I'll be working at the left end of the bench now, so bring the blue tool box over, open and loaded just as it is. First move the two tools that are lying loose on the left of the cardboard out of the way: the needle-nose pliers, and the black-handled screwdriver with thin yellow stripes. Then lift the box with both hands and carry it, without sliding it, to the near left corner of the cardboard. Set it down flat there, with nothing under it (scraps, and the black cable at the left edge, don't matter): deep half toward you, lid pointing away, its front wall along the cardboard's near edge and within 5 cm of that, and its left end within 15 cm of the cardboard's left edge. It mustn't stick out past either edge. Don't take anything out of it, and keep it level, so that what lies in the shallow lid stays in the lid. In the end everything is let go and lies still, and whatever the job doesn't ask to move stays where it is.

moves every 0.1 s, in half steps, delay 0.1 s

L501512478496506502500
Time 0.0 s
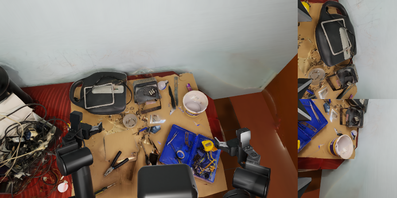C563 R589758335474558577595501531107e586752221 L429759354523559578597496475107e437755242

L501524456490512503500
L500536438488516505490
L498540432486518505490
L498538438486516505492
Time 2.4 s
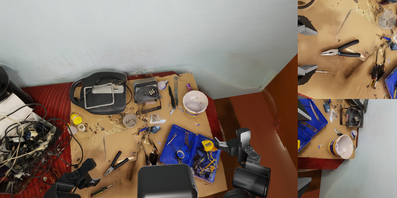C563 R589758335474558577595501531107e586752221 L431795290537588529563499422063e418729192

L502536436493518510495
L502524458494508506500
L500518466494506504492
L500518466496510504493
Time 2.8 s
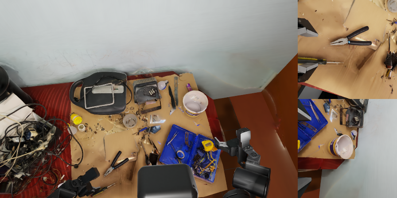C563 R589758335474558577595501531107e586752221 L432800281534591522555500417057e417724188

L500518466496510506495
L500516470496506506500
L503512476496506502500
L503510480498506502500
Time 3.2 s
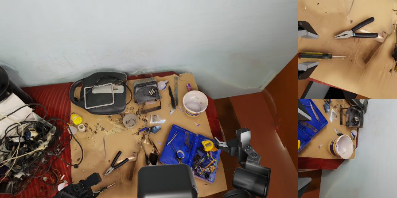C563 R589758335474558577595501531107e586752221 L432803276532593519551500414051e416721186

L499510484
L499508484498504502500
L499508484
L501508484498504502500
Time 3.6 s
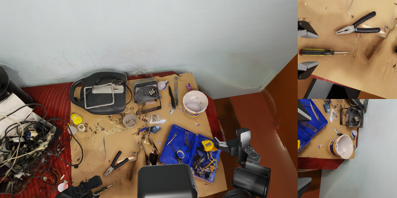C563 R589758335474558577595501531107e586752221 L432804273531593518548501412051e416719185

L499508488
L500504494
L500502496
hold
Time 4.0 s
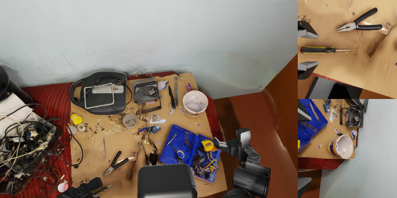C563 R589758335474558577595501531107e586752221 L432805271531594516547500412051e416719184

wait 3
L504514504
L508528508
L511542513
L513548515498500502500
L511542511
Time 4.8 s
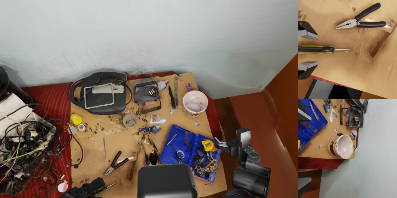C563 R589758335474558577595501531107e586752221 L433812272530594516547500412051e416721186

L509530512
L502516506502500500460
L500504506502500500460
L500500502500500498468
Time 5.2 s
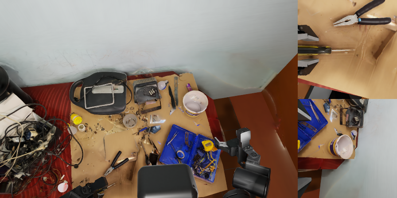C563 R589758335474558577595501531107e586752221 L435817273530594516546500411021e416725189

L500500502500500498487
L498500502500500500486
L498500502500500500486
L498486502
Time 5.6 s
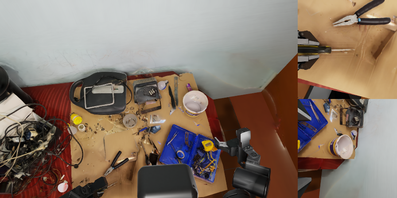C563 R589758335474558577595501531107e586752221 L435817273530594516546500411022e416724189

L500472502
L500452500
L500440498
L500460498
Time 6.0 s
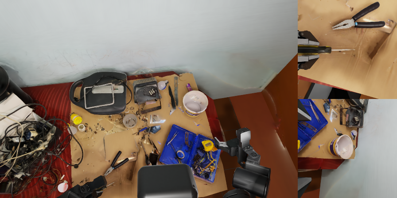C563 R589758335474558577595501531107e586752221 L435809274530594516546500411022e415723188

L502486498
L502500496
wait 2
L505500512
L510500527500502500490
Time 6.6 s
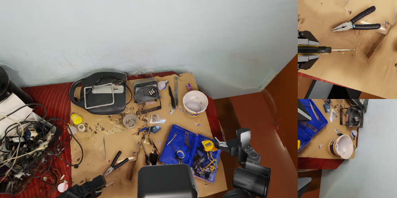C563 R589758335474558577595501531107e586752221 L435807274530594515547500411022e415722188

L513498549502504500490
L516498561502506500490
L514496567502506500490
L514496567502506500490
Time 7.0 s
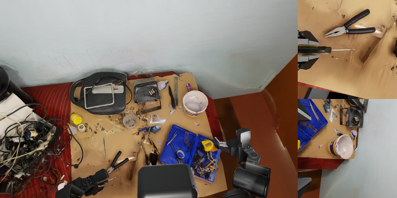C563 R589758335474558577595501531107e586752221 L438807283531594514544499410022e412728196

L514498565502506502490
L516498563502506502490
L516496563502506500490
L514496563502506500490
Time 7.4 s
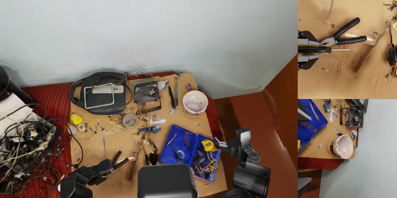C563 R589758335474558577595501531107e586752221 L441807293531594512541499409022e410734206

L514496563502506500490
L514496563502506500490
L514496563
L514496563504504500490
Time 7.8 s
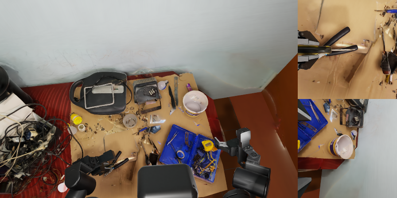C563 R589758335474558577595501531107e586752221 L443807304532594511537498407022e409739217

L516496563504506500490
L516496563502506500490
L516494565502506500490
L516494567502506500490
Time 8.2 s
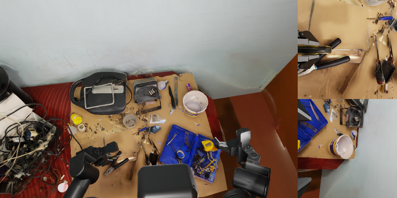C563 R589758335474558577595501531107e586752221 L446807315532594510534499406022e410742229

L516494569502506500490
L518494569502506500490
L518494571502506500490
L518494573502506500490
